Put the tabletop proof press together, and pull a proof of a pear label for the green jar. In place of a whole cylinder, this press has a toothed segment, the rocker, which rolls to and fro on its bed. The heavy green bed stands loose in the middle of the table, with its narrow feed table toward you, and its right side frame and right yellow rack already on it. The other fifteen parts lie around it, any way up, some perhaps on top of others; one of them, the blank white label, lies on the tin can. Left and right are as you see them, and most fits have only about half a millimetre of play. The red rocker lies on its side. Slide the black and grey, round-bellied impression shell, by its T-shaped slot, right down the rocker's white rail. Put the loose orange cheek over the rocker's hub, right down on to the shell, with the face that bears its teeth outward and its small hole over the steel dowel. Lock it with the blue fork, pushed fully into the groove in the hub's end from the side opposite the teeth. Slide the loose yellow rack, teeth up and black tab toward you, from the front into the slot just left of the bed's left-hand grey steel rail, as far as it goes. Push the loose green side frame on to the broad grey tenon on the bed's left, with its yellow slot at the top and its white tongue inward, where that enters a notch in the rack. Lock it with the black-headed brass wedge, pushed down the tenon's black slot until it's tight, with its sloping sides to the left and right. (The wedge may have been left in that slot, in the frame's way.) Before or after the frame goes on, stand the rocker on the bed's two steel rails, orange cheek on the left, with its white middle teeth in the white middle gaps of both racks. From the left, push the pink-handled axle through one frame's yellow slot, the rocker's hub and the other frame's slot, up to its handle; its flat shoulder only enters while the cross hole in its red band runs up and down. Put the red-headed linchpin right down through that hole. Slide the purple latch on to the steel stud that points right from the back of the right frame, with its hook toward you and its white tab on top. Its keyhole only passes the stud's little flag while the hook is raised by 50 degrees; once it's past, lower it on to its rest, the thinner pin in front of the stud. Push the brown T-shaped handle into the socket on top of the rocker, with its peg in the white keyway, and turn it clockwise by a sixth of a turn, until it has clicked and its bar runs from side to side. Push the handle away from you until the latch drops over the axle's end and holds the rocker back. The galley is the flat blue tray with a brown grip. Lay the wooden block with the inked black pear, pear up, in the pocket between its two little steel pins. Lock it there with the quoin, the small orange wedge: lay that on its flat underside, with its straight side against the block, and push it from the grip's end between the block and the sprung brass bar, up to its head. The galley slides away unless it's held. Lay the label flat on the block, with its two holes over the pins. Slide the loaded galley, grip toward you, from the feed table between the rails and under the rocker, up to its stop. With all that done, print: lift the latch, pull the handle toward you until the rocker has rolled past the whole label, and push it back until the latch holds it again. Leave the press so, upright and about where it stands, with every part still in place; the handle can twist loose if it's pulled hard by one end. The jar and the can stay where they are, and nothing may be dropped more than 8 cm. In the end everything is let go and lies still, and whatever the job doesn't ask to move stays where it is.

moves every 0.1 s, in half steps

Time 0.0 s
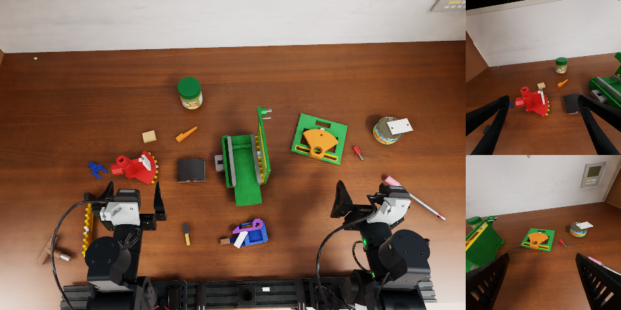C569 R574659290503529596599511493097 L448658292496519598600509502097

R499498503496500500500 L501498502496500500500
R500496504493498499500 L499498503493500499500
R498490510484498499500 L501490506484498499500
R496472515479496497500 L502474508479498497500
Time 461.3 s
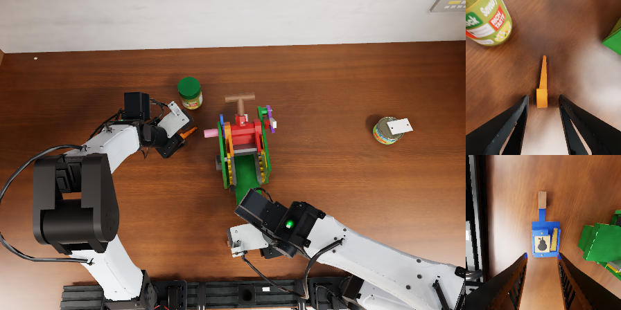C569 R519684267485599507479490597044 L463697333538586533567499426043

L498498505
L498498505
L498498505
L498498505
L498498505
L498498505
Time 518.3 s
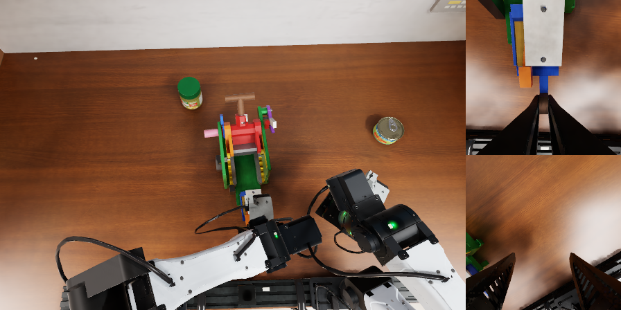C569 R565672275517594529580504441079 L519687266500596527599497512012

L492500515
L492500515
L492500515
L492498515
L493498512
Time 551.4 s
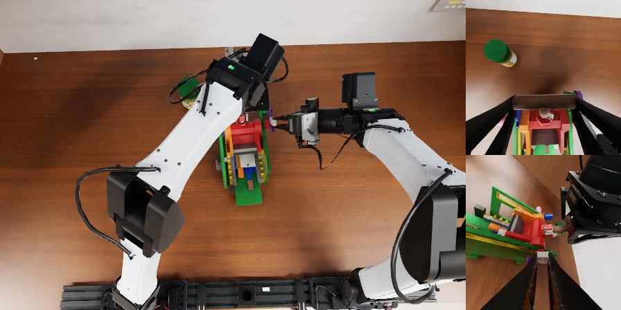C569 R525655330410539521494442581015 L508655343497588548599498510072

R499492507484500499500 L500504509497500499500
R499492507484500499500 L497504508
R499490507479500499500 L497504508
R499492507484500499500 L497504508
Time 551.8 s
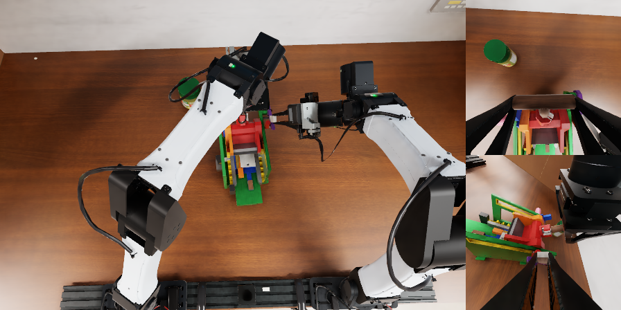C569 R525653331411542516493451587015 L508655343497588547600498509072

R499492507486500498500 L497504508
R498494505486500498500 L497504508
R498494505490500498500 L497504508
R499498503 L498504505
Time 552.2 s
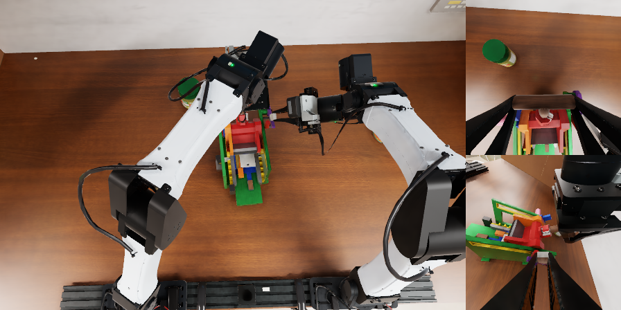C569 R525652332411544513493458590015 L508655344498588547600497509072

L497504504
L497504504
L497504504
L497504504
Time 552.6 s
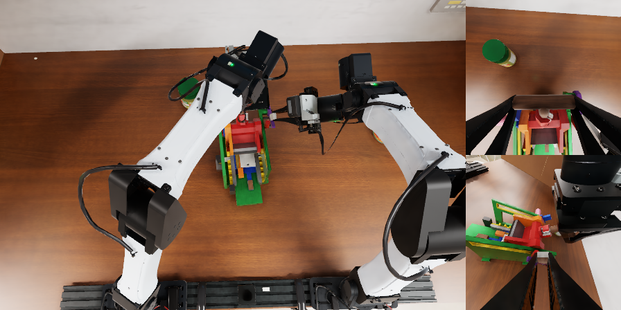C569 R525652332411544513493458591015 L508655344498588547600497509072

L497504504
L497504504
L498504501
L498504501
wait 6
L499498489503500501500
L500494482
L501486460507500501500
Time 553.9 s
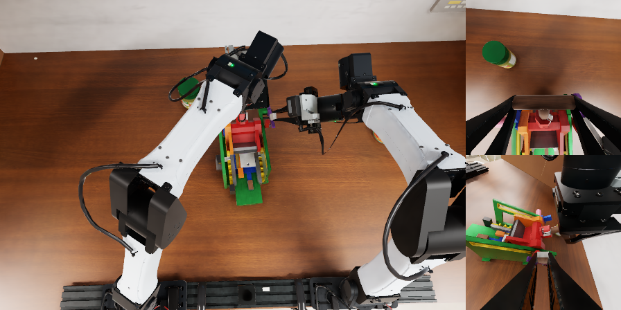C569 R525652332411544513493458591015 L508655345498587549599497510072

L505476436512500501500
L506470415512502501500
L505468403510502502500
L505470394508504503500
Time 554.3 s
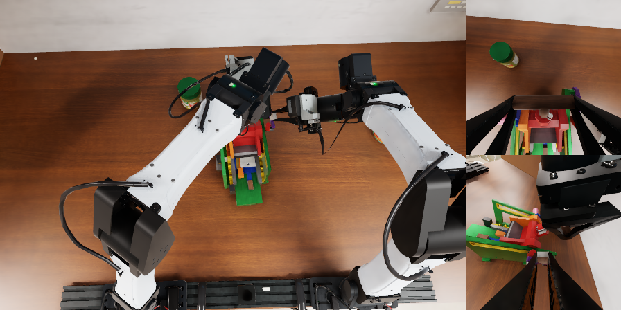C569 R525652332411544513493458591015 L508652339496582557599497512072

L506474391507504501500
L505482389507504501500
L506488391505504502500
L506494391505504502500
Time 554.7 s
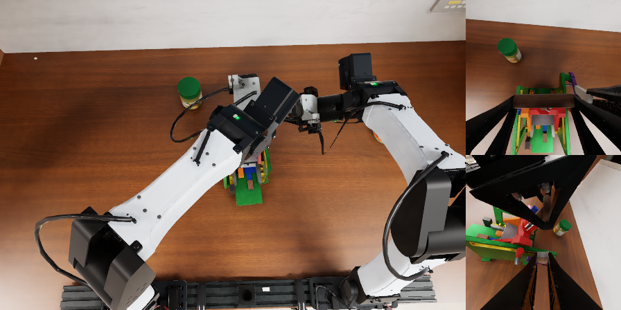C569 R525652332411544513493458591015 L509649327495577564599497513072

L506498391505506502500
R500504496508500503500 L503504390506506504500
R501506493515500504500 L503508390506506504500
R502512486526500503500 L504514392506506504500
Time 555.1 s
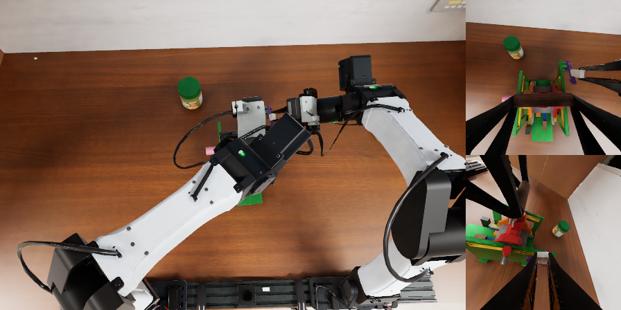C569 R525653332410542515493454589015 L511648316493571570599497513072

R505516482529500502500 L503518399505508502500
R506512484524500500500 L500518416501508502500
R507510486520500500500 L499520423497508504500
R506510488515500499500 L499522428497508504500
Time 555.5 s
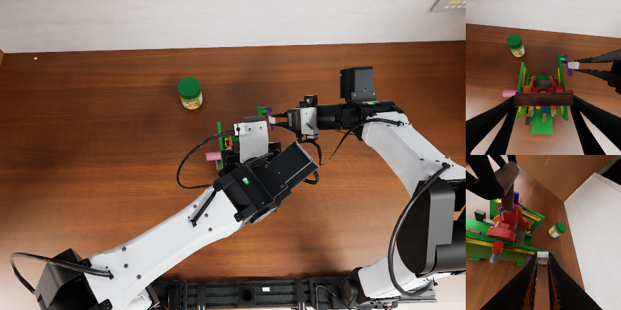C569 R525654331410539519494444583015 L512649308493567574599495514072

R506508488515502499500 L500524429497510504500
R506508488513502500500 L499524432495510504500
R506506490511502499500 L499524436494510505500
R505504491508502498500 L498522444492510506500
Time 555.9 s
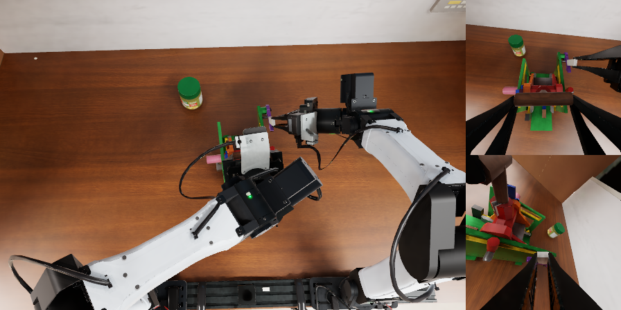C569 R525655330410537522494439579015 L512649305492564577599495515072

R506504493505502497516 L498524444492512506500
R506502493504502498516 L499526441492512506500
R506502493504502498509 L499526436492514506500
R506502493 L497526442492514506500
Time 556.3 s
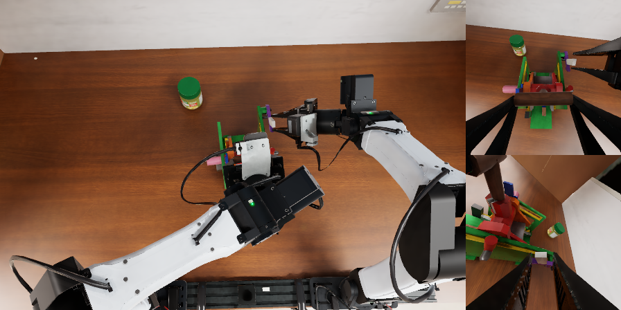C569 R525656329410537522494439579030 L512650303492562578599494515072

R506500495 L497524446490514507500
R505496497 L497524453488512508500
R504496500 L497524455488512508500
R503498501 L497522455488514508500
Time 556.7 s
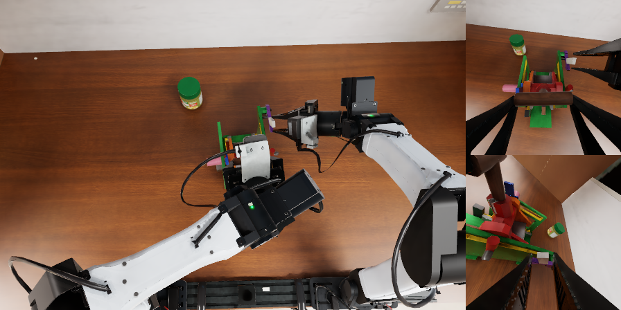C569 R525655329410537523494438578030 L512650302492562578599493515072

L497522455488514508500
L497520461490512507500
L497516475492508506500
L494514487494504505500
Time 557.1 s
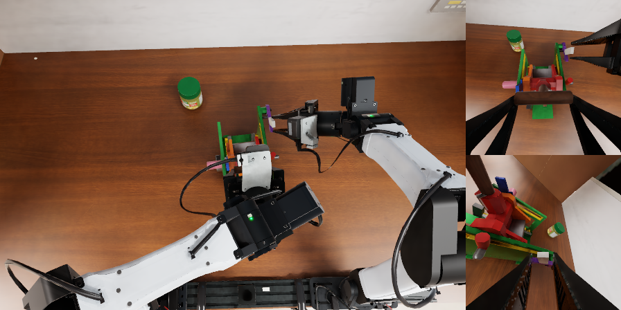C569 R525655329410537523494438578030 L513651297495564576599495510072

L493510494
L495510498
L496508500
L496508500
L496508500
L496508500
L496508502
L496508502
L496506502
L496506502
L496506502
L496506502
L496506502
L496506502
L496506502
L496506502
L498506501
L498504501
L498504501
L500504500
L500504500
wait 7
R508496498 L500500509498500501500
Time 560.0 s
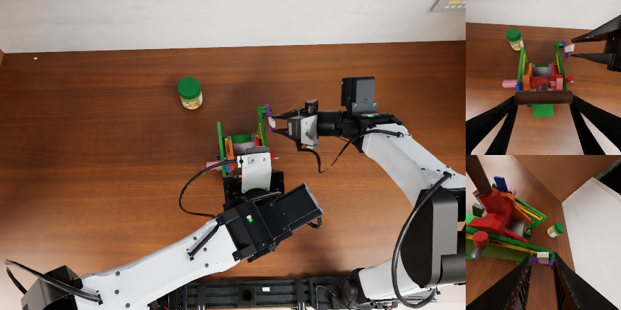C569 R525655329410537523494438578030 L513652296495565576599496509072

R516494497 L500498518496500502500
R530486493 L498492538492500502500
R542476491 L497486559487498500500
R548466493505496502500 L496482571483498497500
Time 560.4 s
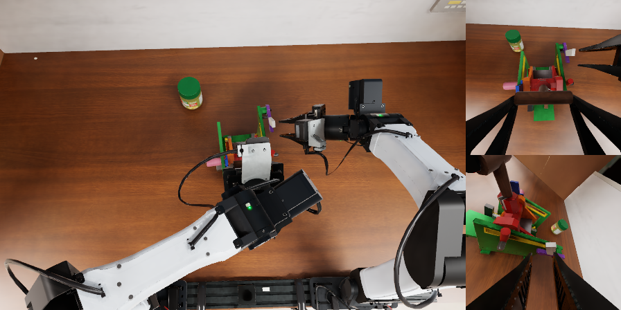C569 R531657326411540522495443582030 L512650301495568574600498510072

R548454499512496503500 L496484575483500497500
R547450502518494505500 L495488578483502497500
R548450499518494505500 L495490578483502497500
R537456503518494505500 L495494578483502497500
